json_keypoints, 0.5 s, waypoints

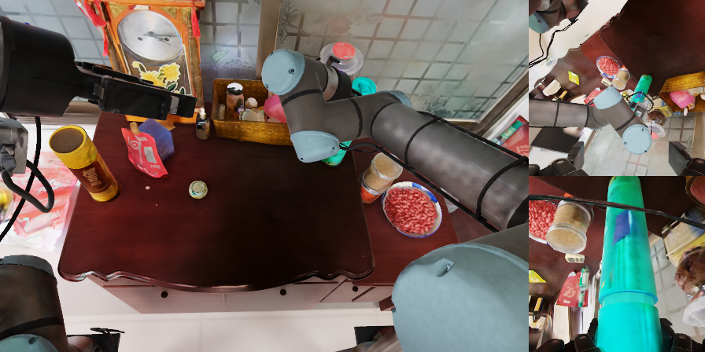R 556 -279 381, 40 -71 -58, 87 50 0, 61. L 272 90 658, 36 -72 -59, 64 65 -40, 87. Camera -10 14 959, 51 -8 -86, -3 -100 8
{"right": {"points": [507.6, -194.0, 450.4, 520.9, -299.5, 381.5, 591.6, -259.0, 381.2]}, "left": {"points": [228.8, 177.0, 728.5, 306.7, 125.2, 636.1, 237.6, 55.4, 679.4]}}

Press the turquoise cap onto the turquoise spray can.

{"right": {"points": [507.5, -194.1, 441.2, 538.1, -289.7, 372.2, 573.6, -269.3, 372.0]}, "left": {"points": [228.7, 177.0, 728.4, 306.7, 125.3, 636.0, 237.5, 55.3, 679.4]}}
